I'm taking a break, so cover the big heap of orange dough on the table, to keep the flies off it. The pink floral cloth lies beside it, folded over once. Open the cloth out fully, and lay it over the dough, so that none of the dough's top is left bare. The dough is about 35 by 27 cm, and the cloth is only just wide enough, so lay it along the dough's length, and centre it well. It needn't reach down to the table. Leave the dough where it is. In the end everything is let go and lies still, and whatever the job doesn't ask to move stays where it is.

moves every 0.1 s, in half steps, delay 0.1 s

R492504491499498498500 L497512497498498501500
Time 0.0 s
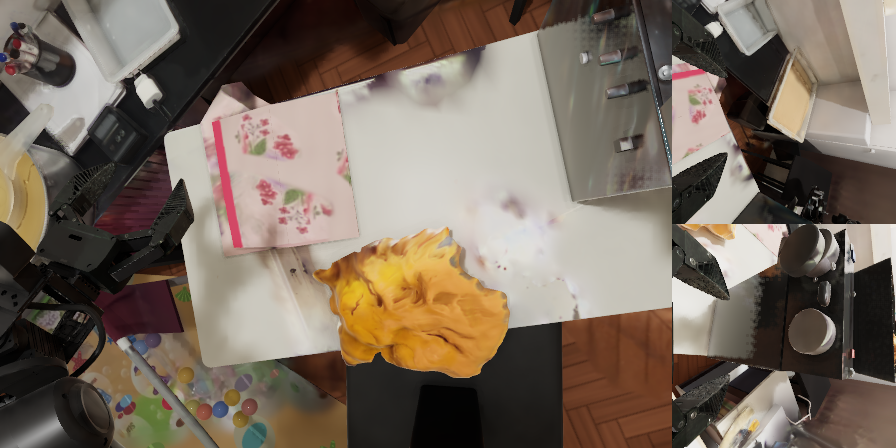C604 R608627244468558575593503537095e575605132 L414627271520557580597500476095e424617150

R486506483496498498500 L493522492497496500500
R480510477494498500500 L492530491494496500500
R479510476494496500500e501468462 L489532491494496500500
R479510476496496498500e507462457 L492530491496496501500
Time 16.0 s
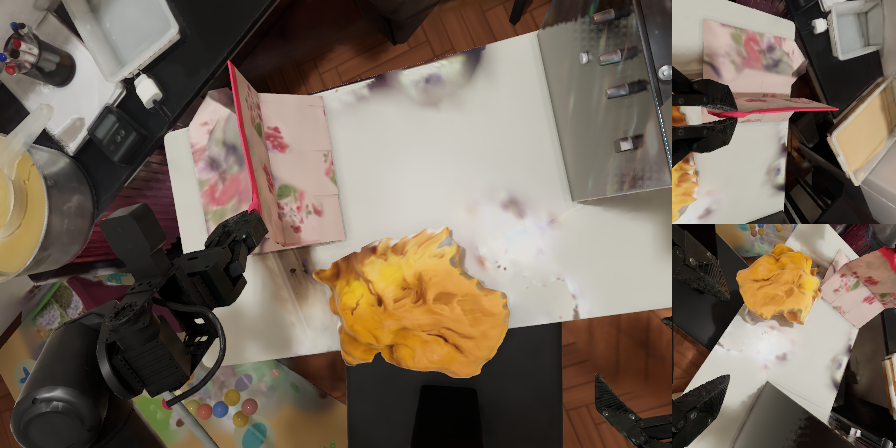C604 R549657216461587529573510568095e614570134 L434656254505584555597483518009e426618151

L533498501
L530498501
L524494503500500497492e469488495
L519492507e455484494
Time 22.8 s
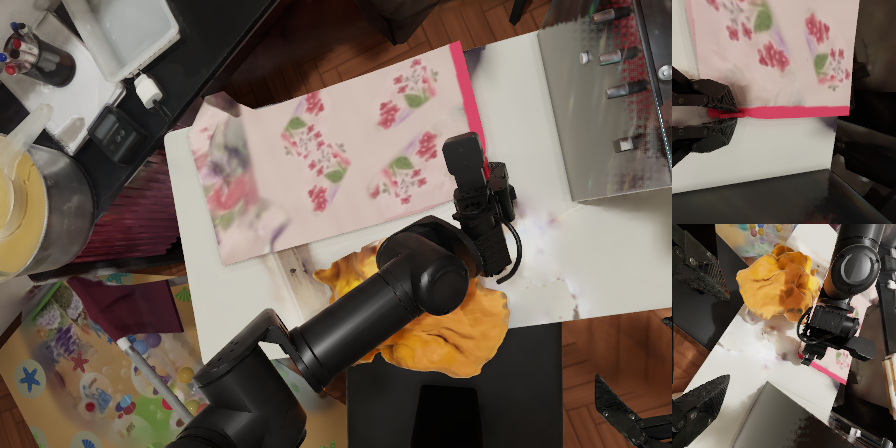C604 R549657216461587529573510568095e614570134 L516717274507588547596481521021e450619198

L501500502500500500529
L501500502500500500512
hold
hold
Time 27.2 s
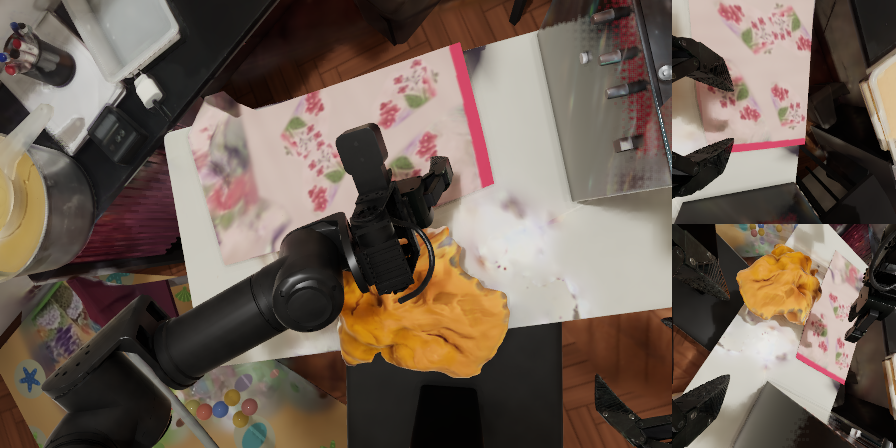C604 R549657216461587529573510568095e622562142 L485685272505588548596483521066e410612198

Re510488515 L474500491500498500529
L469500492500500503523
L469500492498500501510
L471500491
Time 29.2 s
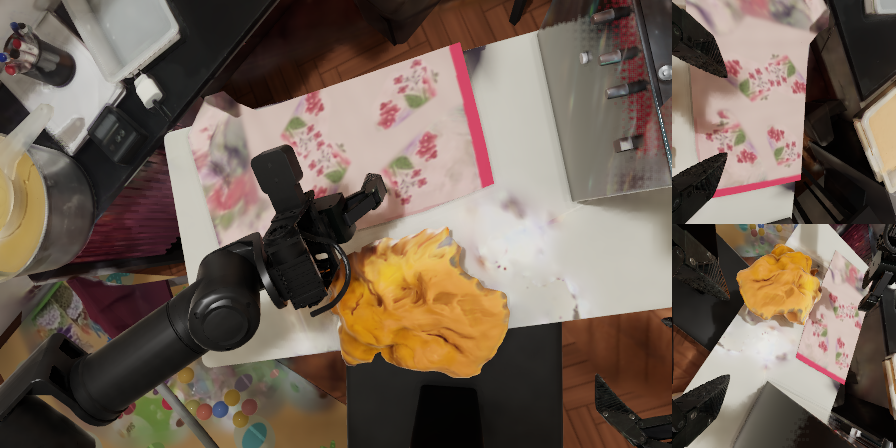C604 R549657216461587529573510568095e625558147 L458685267501588548596486523095e391602187

R491504508500502500500 L472500492
R482508516500506500500e515512548 L474500491
R476510518502506499500e517516559 L475502490
R476510518502504499500 L475502490
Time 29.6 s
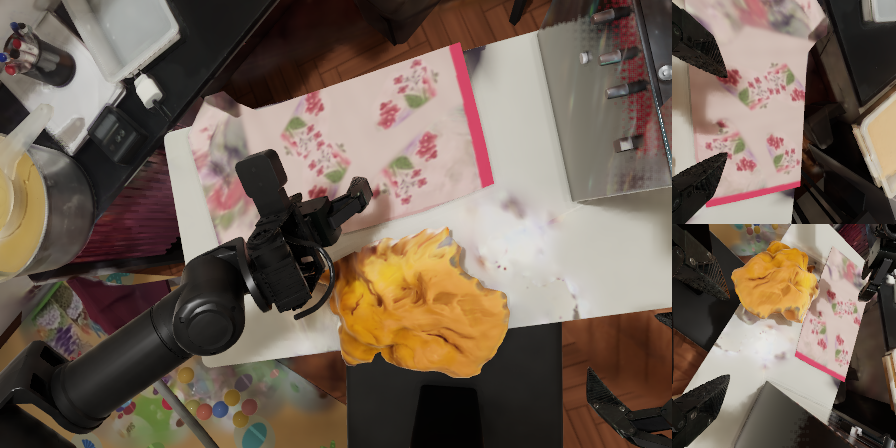C604 R546659218463588531576510564095e627560155 L452686266501588548596486523095e388598185

R473508518500504500500 L474502488
R476508521500506500500 L472500490500498503500
R477508523502506499500 L474502488
R480506520 L478502490
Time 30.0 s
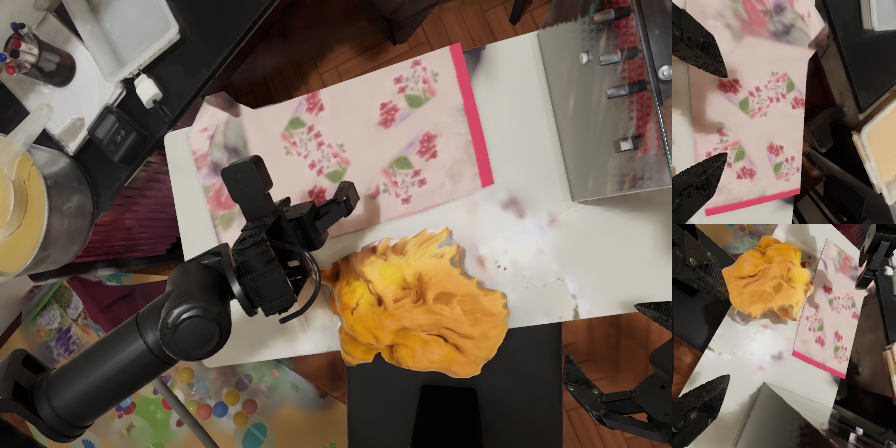C604 R541661221465588532579510560095e628564164 L447686264500588548596487524095e385595184

R480506523502504499500 L477502491
R481508527502508499500 L477500491
R484500524504506502500 L483500493
R490496516 L493500495
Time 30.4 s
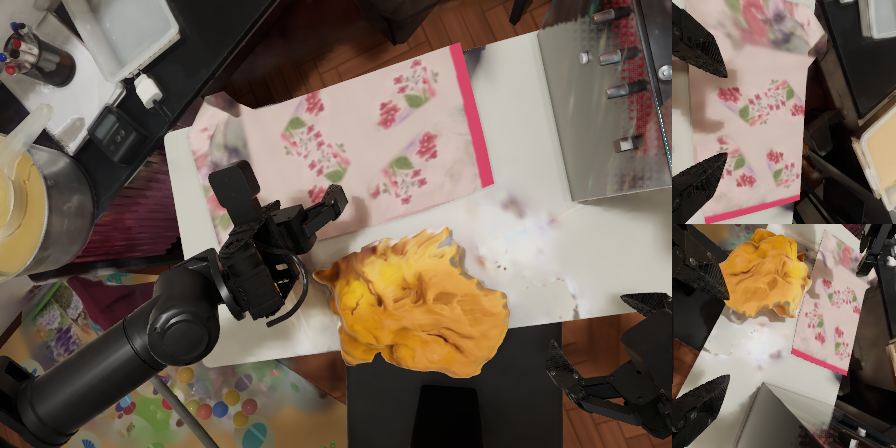C604 R539663224467588533581509558095e627569167 L443686263500588548596488524095e383593183

R497498503 L502500496
hold
hold
hold
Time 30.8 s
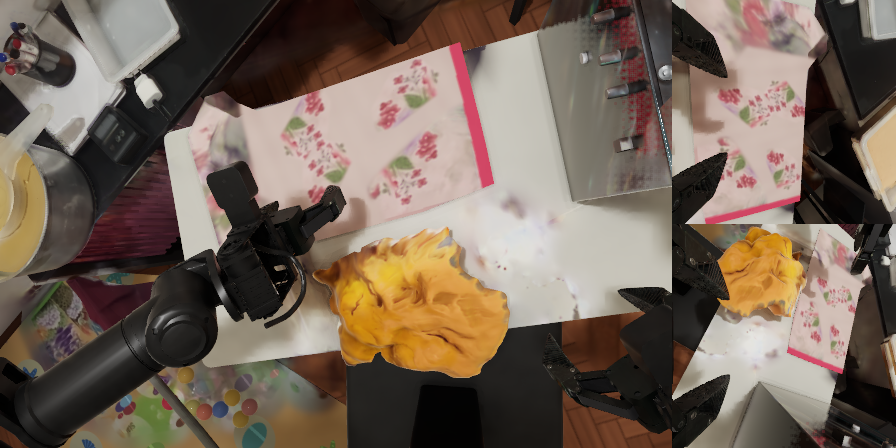C604 R539662225466588534581509558095e627570167 L443686263500588548596487524095e383593183

hold
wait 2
R500500500500500500461 L500500500498500501460
R500500500500500500461 L500500500498500501460
R500500500500500500465 L500500503500500500465
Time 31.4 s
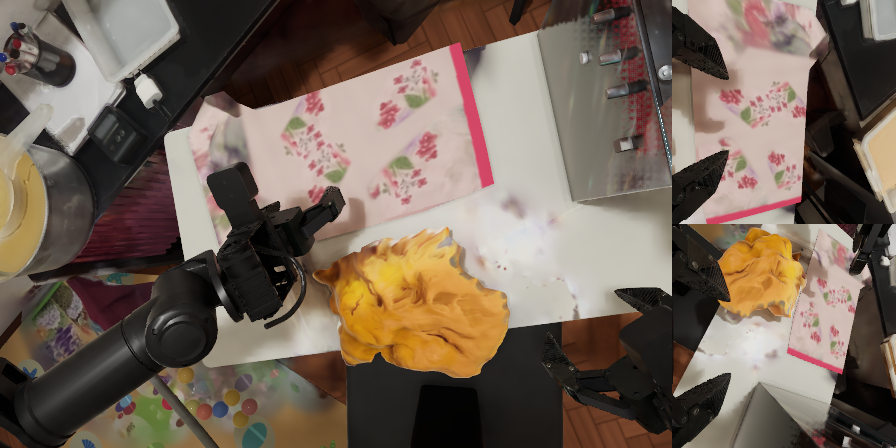C604 R538662224466588534581509558070e627570167 L443686263500588547596488524069e383593183

R500500500500500500477 L498500501500500500479
R500500500500500500493 L500500500500500500494
hold
hold
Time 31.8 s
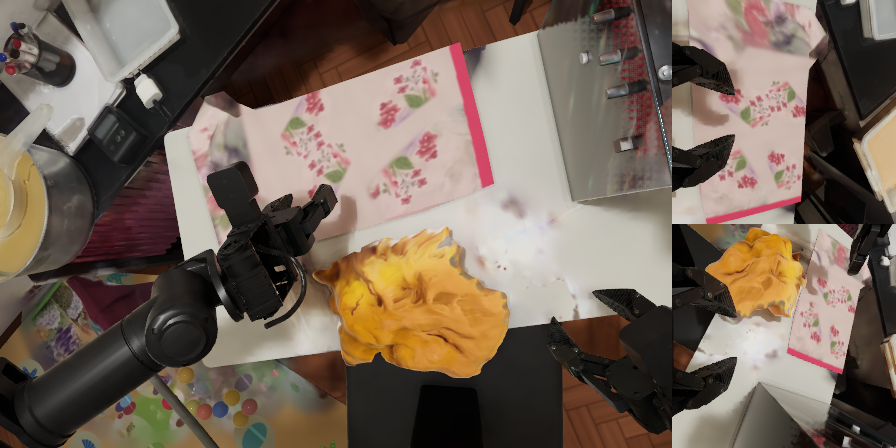C604 R538662224466588534581509558056e627570167 L443686263500588547596488524056e382592182

hold
R501494507502494499500 L487500498
R502486511503488497500 L476500494
R504482517506486498500 L469502492
R506480519506488498500 L472502490500500503500
R507482518506488498500 L471502488
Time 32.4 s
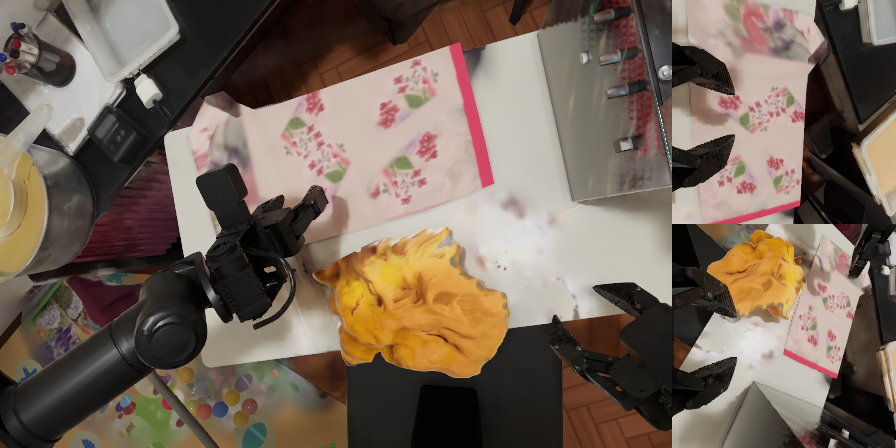C604 R538659227464587534576507564056e628568170 L438686262499588547596488524056e380590182

R505486512503490497500 L481502490
R506492513503490497500 L478502490
R502494517504488499500 L478502490
R506496522506486498500 L471504488500498503500
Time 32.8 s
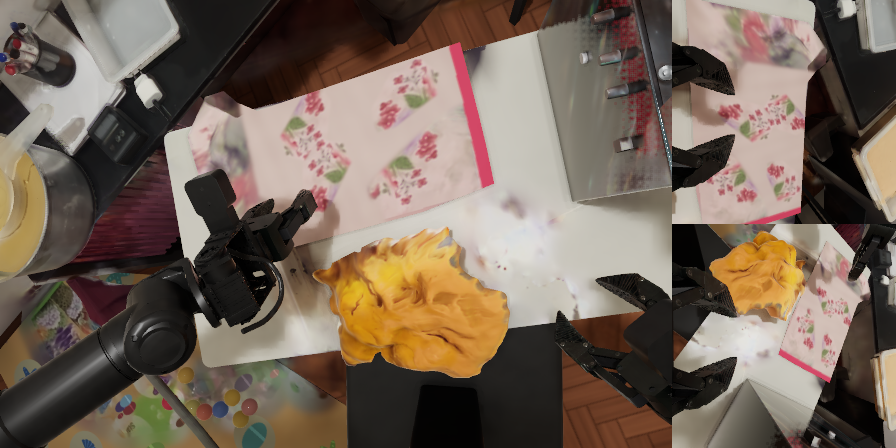C604 R538657229462587533571505570056e629565173 L433686260498588547596489524056e378586180

R506496522505486496500 L473504487
R506496522506488495500 L474504488
R503494519506492498500 L482504492
R495504515503498500500 L481504490
